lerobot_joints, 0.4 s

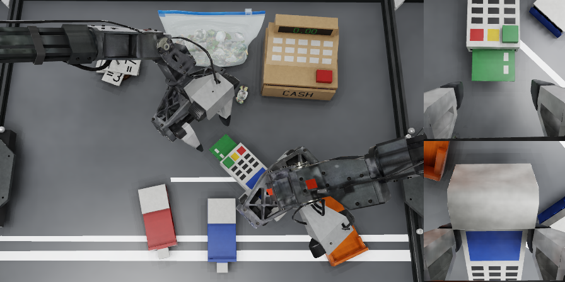R joints 7 11 31 -13 44 -117, -22 -110 53, 14 14 -98, -70 72 0, 55. L joints 23 24 10 -45 51 94, 75 -10 82, -42 -40 -81, -72 70 2, 62. Camera -158 -16 826, 28 1 -96, 0 -100 -1
{"right_j1.pos": 7.3, "right_j2.pos": 10.8, "right_j3.pos": 30.8, "right_j4.pos": -12.9, "right_j5.pos": 44.3, "right_j6.pos": -116.9, "right_grip.pos": 85, "left_j1.pos": 23.2, "left_j2.pos": 24.3, "left_j3.pos": 10.0, "left_j4.pos": -44.8, "left_j5.pos": 50.9, "left_j6.pos": 94.3, "left_grip.pos": 95}

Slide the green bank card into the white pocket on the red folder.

{"right_j1.pos": 7.3, "right_j2.pos": 10.8, "right_j3.pos": 30.8, "right_j4.pos": -12.9, "right_j5.pos": 44.3, "right_j6.pos": -116.9, "right_grip.pos": 22, "left_j1.pos": 22.8, "left_j2.pos": 26.2, "left_j3.pos": 10.2, "left_j4.pos": -47.1, "left_j5.pos": 48.8, "left_j6.pos": 98.2, "left_grip.pos": 95}
